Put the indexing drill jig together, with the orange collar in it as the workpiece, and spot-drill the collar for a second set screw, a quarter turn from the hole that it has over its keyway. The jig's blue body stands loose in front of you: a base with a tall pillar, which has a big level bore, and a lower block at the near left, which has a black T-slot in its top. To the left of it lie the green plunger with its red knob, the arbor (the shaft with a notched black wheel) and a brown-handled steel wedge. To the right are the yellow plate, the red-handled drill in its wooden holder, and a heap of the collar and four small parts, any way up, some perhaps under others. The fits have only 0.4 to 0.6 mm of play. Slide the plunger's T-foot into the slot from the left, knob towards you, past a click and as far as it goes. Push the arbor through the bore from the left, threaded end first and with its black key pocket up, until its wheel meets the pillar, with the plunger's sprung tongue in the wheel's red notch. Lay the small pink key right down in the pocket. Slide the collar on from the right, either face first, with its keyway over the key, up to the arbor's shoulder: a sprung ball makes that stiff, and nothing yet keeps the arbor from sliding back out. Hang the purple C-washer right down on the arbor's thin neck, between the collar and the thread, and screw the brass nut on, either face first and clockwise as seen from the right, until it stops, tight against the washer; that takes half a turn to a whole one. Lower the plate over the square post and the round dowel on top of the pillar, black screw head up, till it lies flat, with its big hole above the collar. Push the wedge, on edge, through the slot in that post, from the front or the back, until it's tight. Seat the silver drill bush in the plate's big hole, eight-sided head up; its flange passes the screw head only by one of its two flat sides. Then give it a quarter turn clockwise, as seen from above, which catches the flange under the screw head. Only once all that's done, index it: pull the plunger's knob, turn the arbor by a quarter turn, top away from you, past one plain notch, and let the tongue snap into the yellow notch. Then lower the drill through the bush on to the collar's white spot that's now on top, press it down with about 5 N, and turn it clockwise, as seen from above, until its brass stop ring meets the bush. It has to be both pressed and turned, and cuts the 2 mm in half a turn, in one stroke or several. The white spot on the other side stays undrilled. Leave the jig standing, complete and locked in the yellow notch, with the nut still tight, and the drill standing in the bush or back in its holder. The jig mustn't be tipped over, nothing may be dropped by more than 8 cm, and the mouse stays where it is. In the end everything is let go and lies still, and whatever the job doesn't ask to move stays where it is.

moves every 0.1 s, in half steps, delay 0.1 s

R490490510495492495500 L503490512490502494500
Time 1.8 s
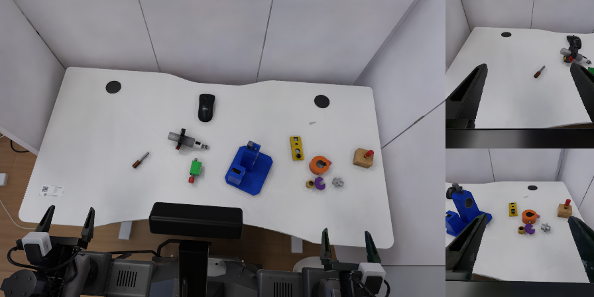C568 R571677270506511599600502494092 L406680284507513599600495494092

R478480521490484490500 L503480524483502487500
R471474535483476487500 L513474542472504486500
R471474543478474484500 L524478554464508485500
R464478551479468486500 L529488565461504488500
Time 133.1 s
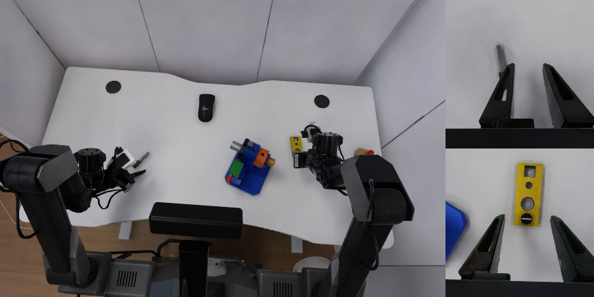C568 R564726339494582557600502508051 L432725325553567551564508423031

R497512507 L460502496491484498500
R497512507500504498500 L461502498491484498500
R500508508 L469502497493488497500
R497510507 L478504503496490499500
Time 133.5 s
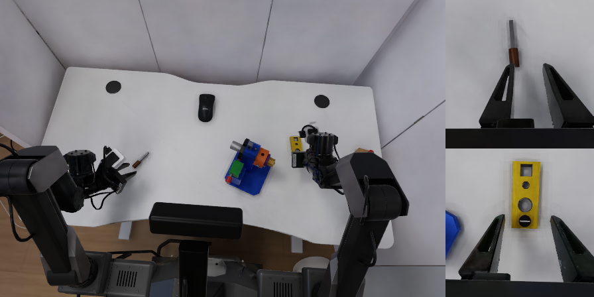C568 R565729340498582557600499505051 L425726324549571551572502430031

R497512507 L488508509498492498500
R497512507 L492510510
R497508505 L494510510500496500500
R497504503 L500510508
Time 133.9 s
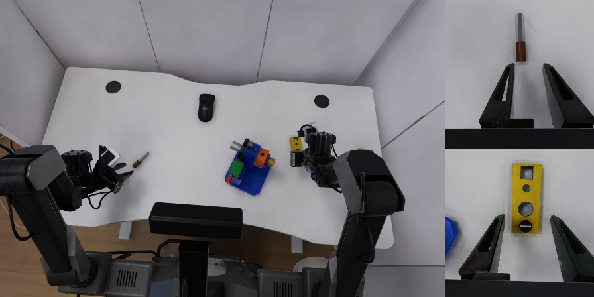C568 R564730341498582557600499505051 L422727325547571552575500434031

R498502500 L508510507
L511512506
L509508502
L506506501
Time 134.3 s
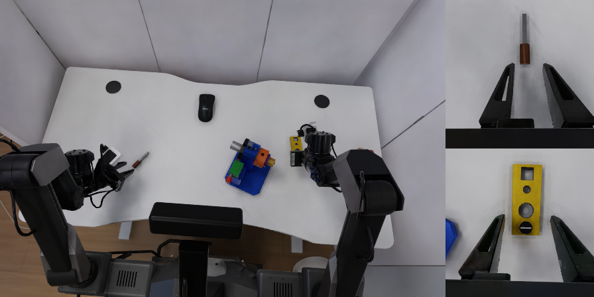C568 R564731342498582557600499505051 L423729326546571553576500435031

L504502501
hold
hold
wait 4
R498504502
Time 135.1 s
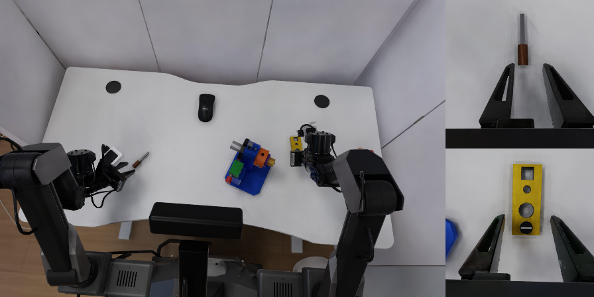C568 R564731342498582557600499505051 L423729326546571553575500434031

R498512509
R498516511
R500514510
R500512510
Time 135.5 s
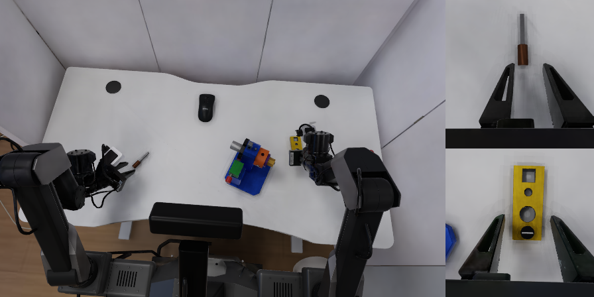C568 R564733343498582557600499505051 L423729326546571553575500434031

R500510508
R500510508
R500510508
R500508508
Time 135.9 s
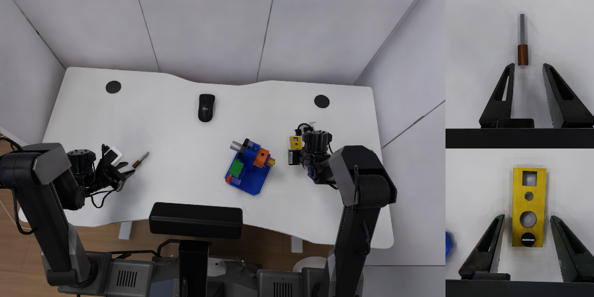C568 R564735344498582557600499505051 L423729326546571553575500434031

R501506504500500498473
R500502502500500498473
R500500502500500500485
R500500500500500500490
